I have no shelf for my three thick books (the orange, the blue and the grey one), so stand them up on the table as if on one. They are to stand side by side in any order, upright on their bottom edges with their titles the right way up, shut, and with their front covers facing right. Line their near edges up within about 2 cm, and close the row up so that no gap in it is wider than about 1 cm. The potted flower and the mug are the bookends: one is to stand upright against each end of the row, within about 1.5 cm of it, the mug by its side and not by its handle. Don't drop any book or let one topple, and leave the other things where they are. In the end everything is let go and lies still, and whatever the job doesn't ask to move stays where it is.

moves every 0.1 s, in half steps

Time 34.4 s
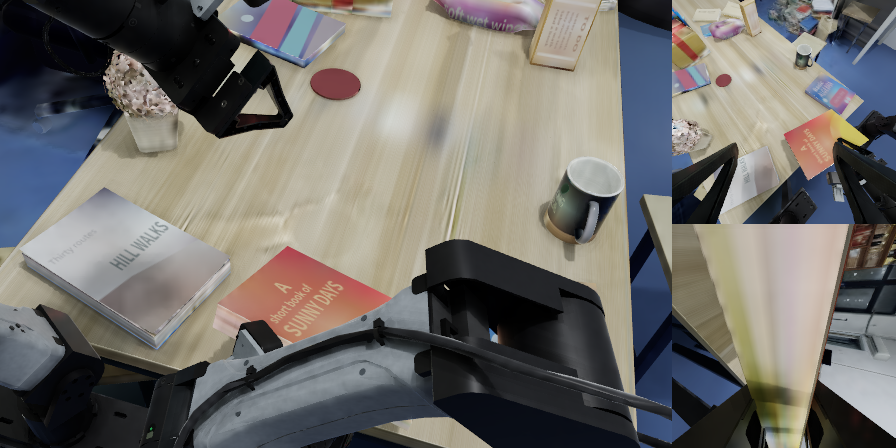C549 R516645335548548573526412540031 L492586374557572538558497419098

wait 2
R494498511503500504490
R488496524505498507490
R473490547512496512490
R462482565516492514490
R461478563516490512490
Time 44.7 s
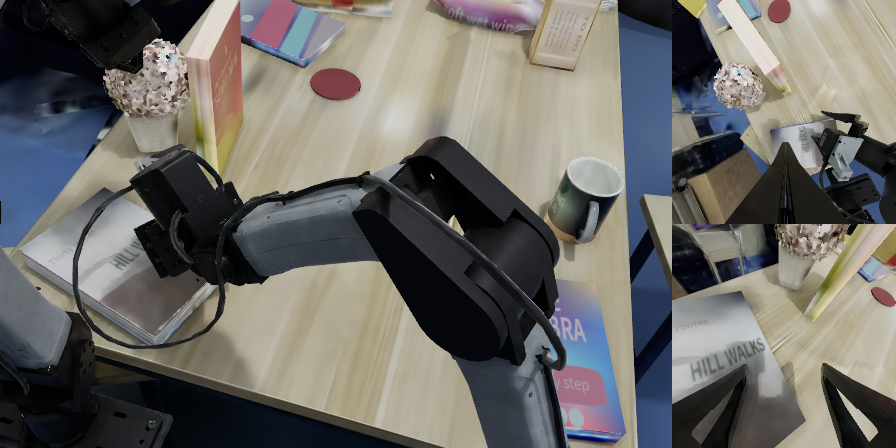C549 R463660392468565569584485553078 L454611411516591538574514434000

R506494475483480495500 L452566516483506507500
R508496472481478493500 L449570510481508505500
R508496474481480495500 L453568508481506505500
R504492475481480497500 L452574504478508503500
R504490473481480495500 L449576500478508501500
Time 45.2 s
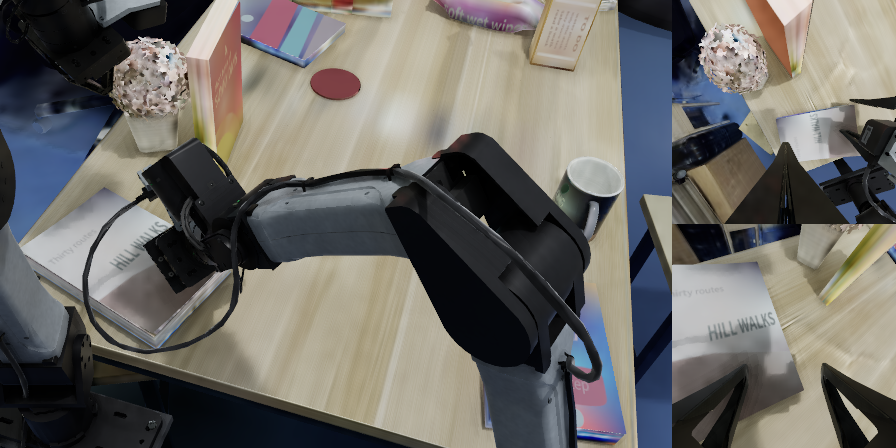C549 R466662384466578553575488565078 L443622413511595528574511433000

R501486478483480497500 L451574498480508501500
R497478480486480500500 L452578491478508499500
R495472483486478500500 L451578485478508499500
R492468485486480502500 L453578483477508498500
R490466485486480502500 L452580477475508498500
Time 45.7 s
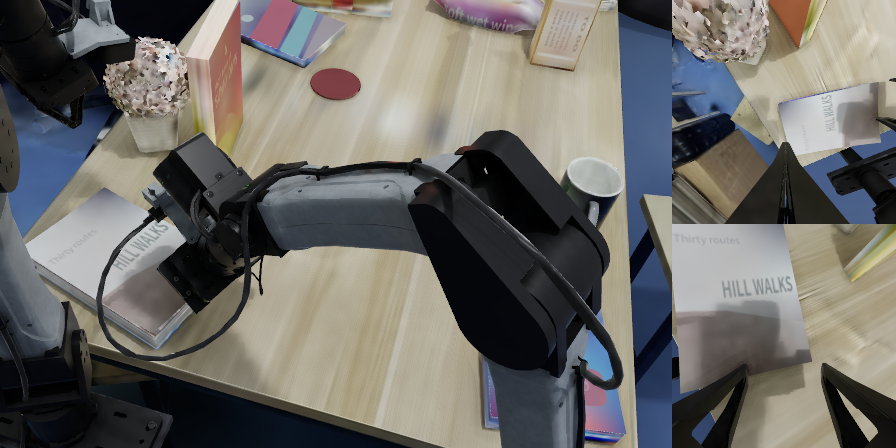C549 R470664376468588536565493575078 L432636412510598514573503431000

R490466485486480502500 L451582473475508496500
R490468485486480502500 L451582471475508496500
R492468487486480502500 L450582467477508496500
R494470489488482502500 L454576467479506495500
R493472493490486502500 L460568466479506497500
